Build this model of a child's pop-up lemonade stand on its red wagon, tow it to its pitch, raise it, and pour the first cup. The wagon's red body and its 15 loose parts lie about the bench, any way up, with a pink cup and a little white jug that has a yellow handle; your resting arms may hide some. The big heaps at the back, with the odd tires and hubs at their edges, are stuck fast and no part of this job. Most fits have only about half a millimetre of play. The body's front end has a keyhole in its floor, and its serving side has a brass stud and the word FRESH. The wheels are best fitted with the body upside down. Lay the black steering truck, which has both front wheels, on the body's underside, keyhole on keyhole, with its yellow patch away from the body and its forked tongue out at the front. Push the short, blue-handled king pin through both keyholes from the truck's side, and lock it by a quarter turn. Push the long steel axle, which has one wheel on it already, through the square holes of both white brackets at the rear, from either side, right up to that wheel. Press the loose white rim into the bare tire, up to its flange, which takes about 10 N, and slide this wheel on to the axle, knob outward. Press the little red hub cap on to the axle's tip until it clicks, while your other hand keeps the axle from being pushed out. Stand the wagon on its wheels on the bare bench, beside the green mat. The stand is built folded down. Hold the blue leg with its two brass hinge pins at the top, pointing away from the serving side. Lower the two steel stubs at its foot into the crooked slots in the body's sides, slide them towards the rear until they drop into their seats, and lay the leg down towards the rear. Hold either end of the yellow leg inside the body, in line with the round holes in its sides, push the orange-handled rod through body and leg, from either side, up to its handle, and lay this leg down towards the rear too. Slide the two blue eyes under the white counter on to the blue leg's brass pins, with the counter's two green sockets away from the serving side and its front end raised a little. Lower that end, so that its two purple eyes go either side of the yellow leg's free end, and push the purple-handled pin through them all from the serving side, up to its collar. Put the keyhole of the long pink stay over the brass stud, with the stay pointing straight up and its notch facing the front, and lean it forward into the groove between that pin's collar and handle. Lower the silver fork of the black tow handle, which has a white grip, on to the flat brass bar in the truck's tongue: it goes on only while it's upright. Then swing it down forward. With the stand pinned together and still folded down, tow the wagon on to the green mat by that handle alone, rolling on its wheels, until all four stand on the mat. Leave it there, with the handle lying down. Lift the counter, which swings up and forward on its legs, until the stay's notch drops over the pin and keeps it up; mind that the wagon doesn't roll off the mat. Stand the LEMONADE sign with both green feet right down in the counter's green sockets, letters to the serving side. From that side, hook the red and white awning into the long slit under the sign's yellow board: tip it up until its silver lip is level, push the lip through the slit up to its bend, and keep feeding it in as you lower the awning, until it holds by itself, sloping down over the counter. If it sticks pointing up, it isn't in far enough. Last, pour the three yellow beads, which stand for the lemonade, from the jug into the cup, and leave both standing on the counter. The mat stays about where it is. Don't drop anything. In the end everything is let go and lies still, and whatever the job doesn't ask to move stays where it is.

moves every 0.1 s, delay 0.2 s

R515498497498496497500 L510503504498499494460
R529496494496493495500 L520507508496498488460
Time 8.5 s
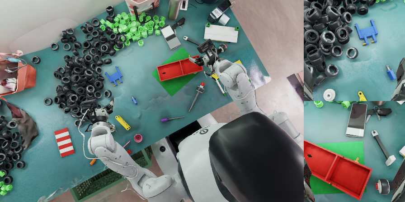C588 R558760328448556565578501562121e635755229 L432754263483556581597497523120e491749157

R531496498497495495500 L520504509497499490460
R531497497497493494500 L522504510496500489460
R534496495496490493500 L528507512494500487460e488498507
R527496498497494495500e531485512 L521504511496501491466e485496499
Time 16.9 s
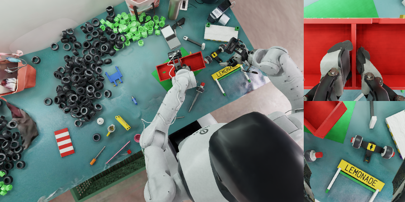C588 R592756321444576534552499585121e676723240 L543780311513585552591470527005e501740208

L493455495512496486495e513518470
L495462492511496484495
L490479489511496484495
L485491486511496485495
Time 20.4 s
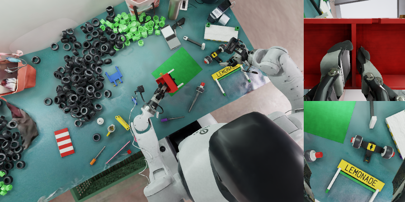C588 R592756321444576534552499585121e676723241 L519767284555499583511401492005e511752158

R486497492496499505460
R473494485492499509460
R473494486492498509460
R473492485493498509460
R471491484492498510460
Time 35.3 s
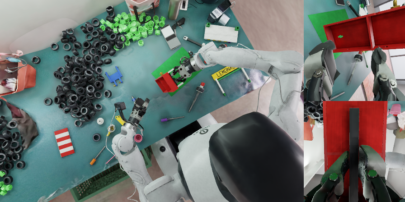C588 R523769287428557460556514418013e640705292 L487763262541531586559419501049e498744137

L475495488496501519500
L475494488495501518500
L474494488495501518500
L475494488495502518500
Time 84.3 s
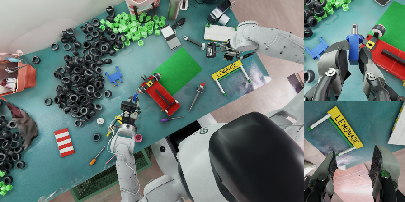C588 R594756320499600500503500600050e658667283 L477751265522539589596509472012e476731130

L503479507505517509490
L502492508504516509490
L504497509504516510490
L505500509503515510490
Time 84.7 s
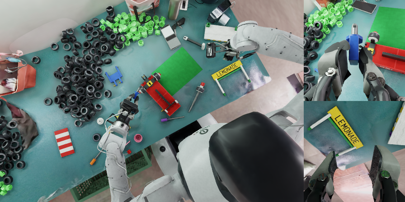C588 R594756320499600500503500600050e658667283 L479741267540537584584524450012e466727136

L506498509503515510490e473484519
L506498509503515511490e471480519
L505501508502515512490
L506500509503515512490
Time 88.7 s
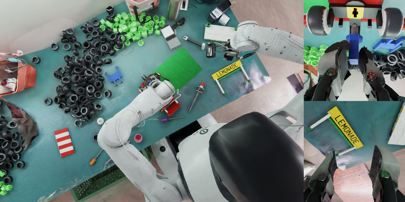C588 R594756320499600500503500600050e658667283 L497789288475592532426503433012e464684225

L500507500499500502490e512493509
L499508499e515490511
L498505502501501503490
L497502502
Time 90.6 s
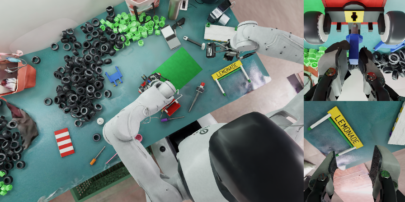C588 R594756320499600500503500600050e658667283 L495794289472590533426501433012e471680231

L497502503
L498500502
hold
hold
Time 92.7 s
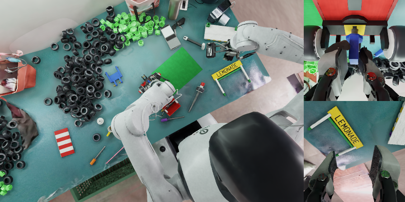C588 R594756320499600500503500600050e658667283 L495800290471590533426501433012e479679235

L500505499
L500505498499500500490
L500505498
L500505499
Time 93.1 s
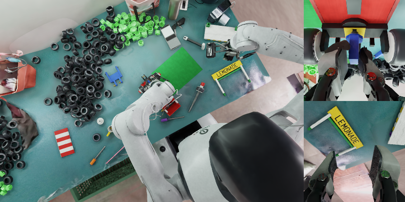C588 R594756320499600500503500600050e658667283 L495801290472590533426501432012e480680235

L500505499
L500505499
L500505499
L500505498
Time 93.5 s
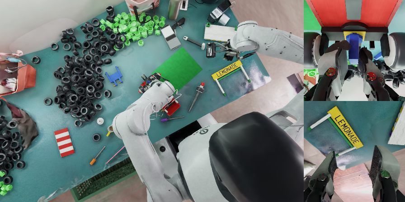C588 R594756320499600500503500600050e658667283 L495803290471590532426501433012e480681235

L500500500
hold
hold
hold
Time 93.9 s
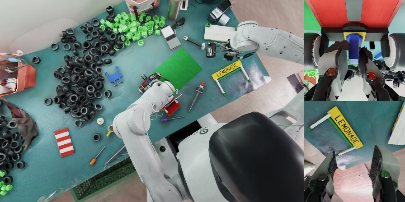C588 R594756320499600500503500600050e658667283 L495803290471590532426501433012e480681235

hold
L500501500500508500490
L501501500500516500490
L500501499500519500490
L500500498500519500490
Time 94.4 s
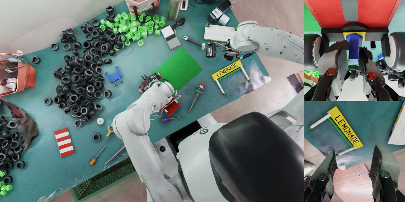C588 R594756320499600500503500600050e658667283 L496803291475590536419501442012e480680235

L500500498500518500490
L500501498499518500490
L499501498499519500490
L499500498500519500490
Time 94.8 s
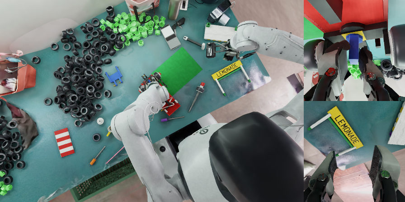C588 R594756320499600500503500600050e658667283 L496803291487590541406501467012e480676235

L499500497500518501490
L499501498499518501490
L499501498499519500490e497497498
L498500498500519500490e496498498
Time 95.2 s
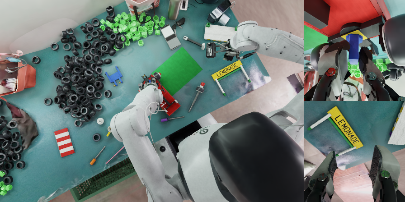C588 R594756320499600500503500600050e658667283 L497803290499590543400501495012e480673235

L499500498500518500490
L498501499499518501490
L498501499499518501490
L498500499500518500490
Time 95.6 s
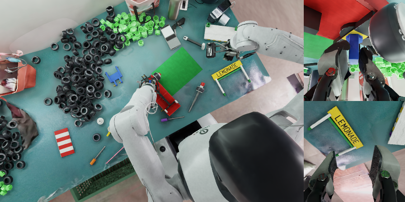C588 R594756320499600500503500600050e658667283 L497803290511590541403501524012e480672235

L498500499500518500490
L498501500500518500490
L499501501500518500490
L499500501500518501490
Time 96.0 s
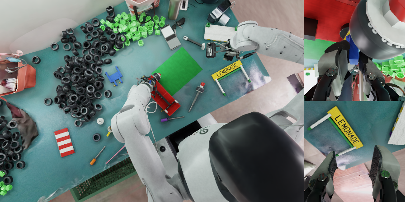C588 R594756320499600500503500600050e658667283 L497803289523590536413502550012e481672235

L499500501501518501490
L499501501501519500490e502507501
L499501502500510500490
L499500502
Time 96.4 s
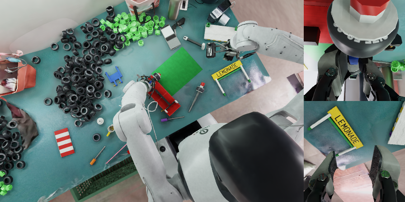C588 R594756320499600500503500600050e658667283 L497803289532590528431502572012e482673236

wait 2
L499501501
L499502501
L499502501
L499502501
L499502500501500500514
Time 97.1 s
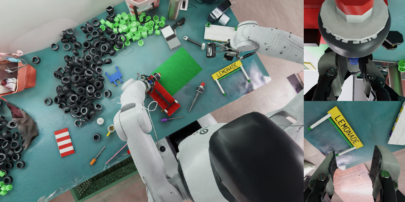C588 R594756320499600500503500600050e658667283 L497803289532591528432502573012e482674236

L499502500501500500512
L500501499500500500509
hold
hold
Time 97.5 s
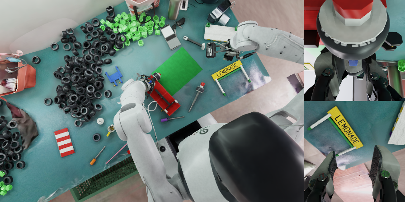C588 R594756320499600500503500600050e658668283 L497803289532590528432501573023e482673236

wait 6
R499509495498505502494 L495487496
R498518490497511505494 L490474491
R500519488496510504500 L488473493
R500515490496509503500 L485477488497495500527
R499512492496510504500 L481479482495491500527e501474493
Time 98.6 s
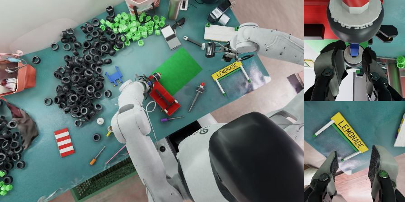C588 R593761317494600497514504599045e660670282 L494796287532590528432501573023e481667234

R499513492496511504500 L478479480495491500517e500474492
R499513492495513504500 L478480479493489501500
R499514490493515505500 L476481478492485501500
R501509494496509503500 L486488487496491500500
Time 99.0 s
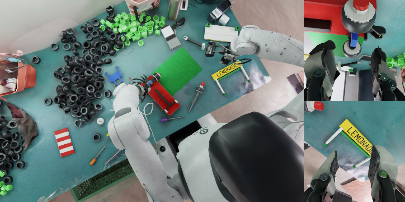C588 R592765315488599494527509596045e661672281 L487788280529592525424507564049e481659232

R501509495496509503500 L487489487495490500500
R499511494494514504500 L484487482493485500500
R500514492492516504500 L478484480492483501500
R500515492492516504500 L478484480492483502500
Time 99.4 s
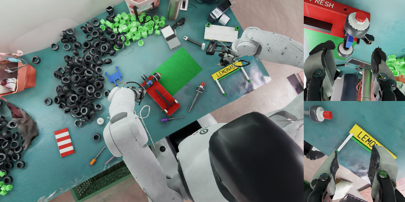C588 R592770312479597489545519587045e664676280 L479782272524595521412512545049e479650227

R500515492491516504500 L479483481493484502500
R500514491491515504500 L479483480493484502500e494483485
R500514492491515503500 L479484480494483502500e493483484
R500514492490515503500 L480484481494482502500
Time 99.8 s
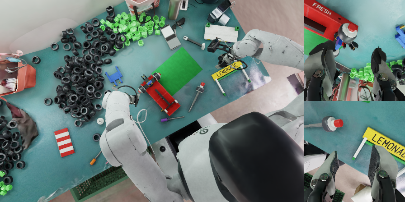C588 R591775309470594483562533572045e665679279 L470776263517597515403514520049e478643222

R501515492490515503500e504512497 L479483480494483502500
R501515492490515502500e504512497 L479483480495483503500
R499514492489515502500 L479484479495482503500
R499514492489514502500 L479484479494483503500
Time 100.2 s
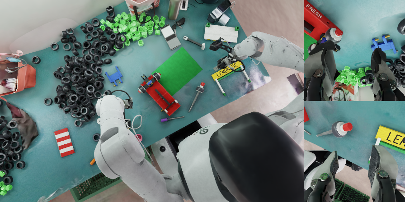C588 R590780306461589477574545551045e666683278 L462769255510599510401511493049e477637217

R500514493489514502500 L478483479495483504500
R500514492489514502500 L477482480496482504500
R501513493490512501500 L477482478496484503500
R501511494491510500500 L477482478497487503500
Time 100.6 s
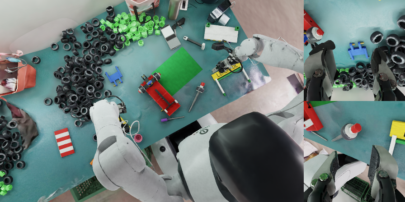C588 R589785303452583472580554526045e666685279 L453762246504600504406505467049e478632211

R501510495492508500500 L479483479497489503500
R500512494490510501500 L488490488498494502500e497494488
R499514493488512501500 L496497497e496498493
R500517491487512500500
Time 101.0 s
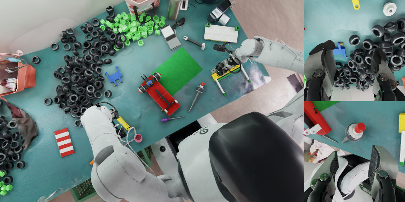C588 R589789300446578469581558506045e665687280 L445756239499600500412499453049e478628207

R500517490487511500500
R501512493492506500500
R501510494495504500500
R499509495495504500500
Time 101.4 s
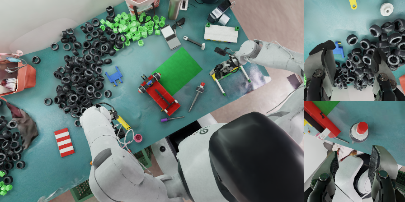C588 R589794297441573465580558485045e662690282 L445756239499600501412500453049e477628206

R500510495495503499500
R499508496496502500500e499508500
R499506496497502500500e500507499
R500507495497503500500
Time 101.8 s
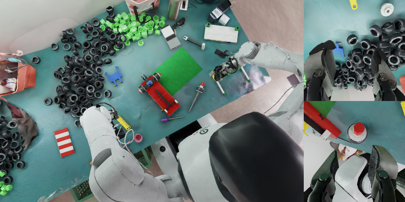C588 R588797295439570463579557478045e661692283 L445756239499600500412500453049e477628206

R500507496497503500500
R501506496497502500500
R501504498
R500502499
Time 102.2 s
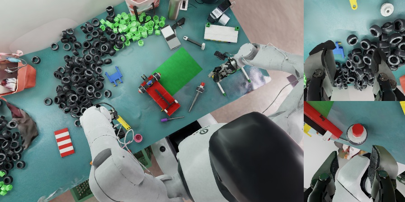C588 R588800294437568462578556472045e660694283 L445756239499600500412500453049e477628206

hold
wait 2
R497499501496501493500
R495498502493502486500
R493496504496501492500
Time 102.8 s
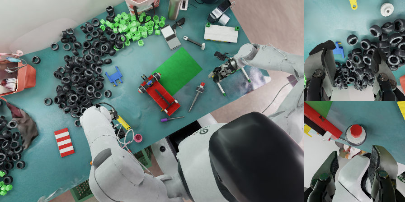C588 R589801293441570460580551469045e659694284 L445756239499600500412500453049e477628206

R494496504496502491500
R497498504493503485500
R493496506495502486500
R493496506496502487500
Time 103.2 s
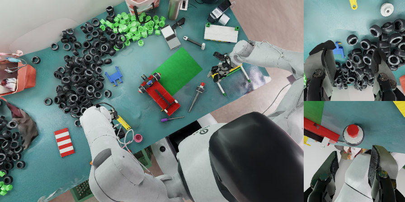C588 R587800294453576455587532462045e654693287 L445756239499600500412500453049e477628206

R494496505497502489500
R496498504499501495500
R497499503
R499500502
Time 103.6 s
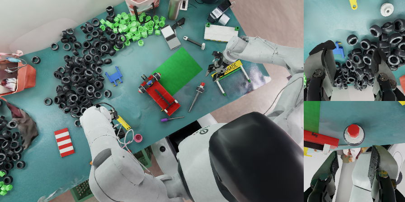C588 R585799295463580452589517458045e649691290 L445756239499600500412500453049e477628206

hold
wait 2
R494511495499500498500
R490520490498501496500
R491521486498500496500
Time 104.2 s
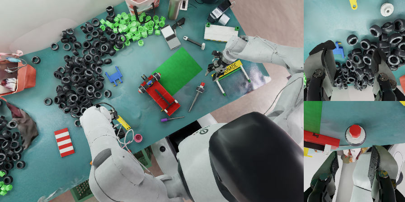C588 R584800296463580452589516458045e648692291 L445756239499600500412500453049e477628206

R495515490
R496512492
R496511494
R497510493
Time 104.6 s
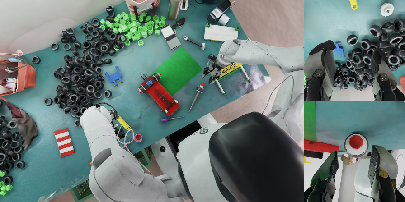C588 R581807291466580451590512458045e643696293 L445756239499600500412500453049e477628206

R497508495
R498507496
R498505497
R498505496
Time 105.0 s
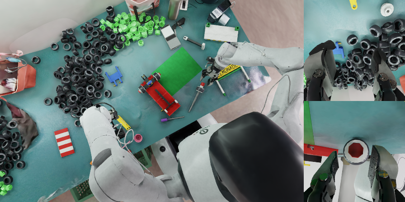C588 R580810289466580451590512458045e641698293 L445756239499600500412500453049e477628206

R498506496
R498506496
R499504498500500499460
R500501499500500499460
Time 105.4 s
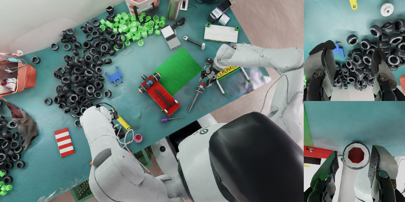C588 R579812288466580451590512458045e641699293 L445756239499600500412500453049e477628206

R501500500500500500470e503503498
R500500500500500500478
R501500500500500500478
R501500500500500500478
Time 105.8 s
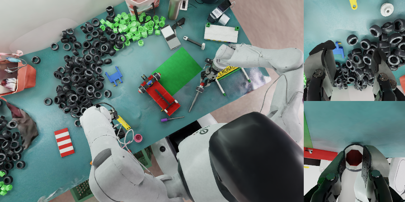C588 R579813288466580451590512458023e641700293 L445756239499600500412500453049e477628206

hold
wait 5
R500489501499501500490 L513507505499499499486
R499478502 L525514509498497497486
R497473504500502501490 L531517510497498496490
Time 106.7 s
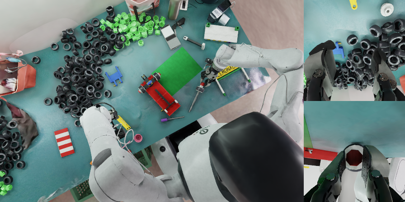C588 R579811287467580450590511457023e642699293 L447757240500600500413500451045e477628207

R496482507498507501490 L530517509496498497500
R496492510496511501490 L530517511496498497500
R497497511496511500490 L529516511496499497500
R499499509495511499490 L529517511496498497500
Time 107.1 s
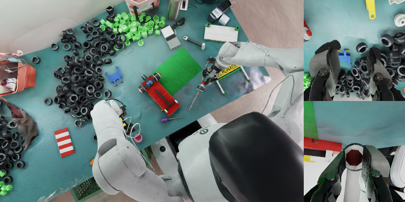C588 R578804290462578451585510449023e646696292 L459764244505600495415502448036e478632213

R498500508495511500490 L530517511496498497500
R498501508495511500490 L530517510496498497500
R499500509495510500490 L530517511496498497500e498517513
R498500511495510500490 L530517511496498496500e498518513
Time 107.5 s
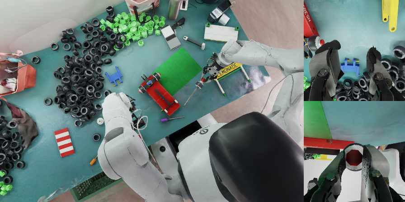C588 R577804293455575452578506437023e647697291 L470769247509599490417502445036e480637219

R498500510494511500490 L531517512497497496500
R498500505496506500490 L529517511496497497500
L531517511496498497500
R498499500 L529517511496498497500
